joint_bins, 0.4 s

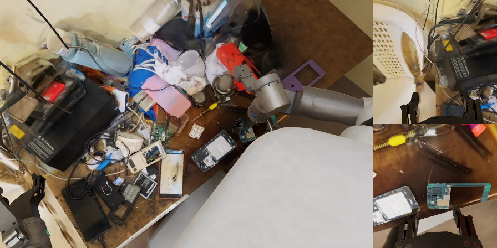R joints -37 36 0 -125 111 40 -79, 177 -288 64, 5 -1 -100, -48 -88 -1, 59. L joints 6 23 4 -125 -36 61 17, 463 224 235, 79 -11 -60, -15 -99 -1, 72. Camera 133 38 940, 20 -23 -95, -76 -65 0

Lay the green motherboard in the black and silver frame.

134 147 113 132 139 106 132 203 128 128 128 128 128 128 128 255
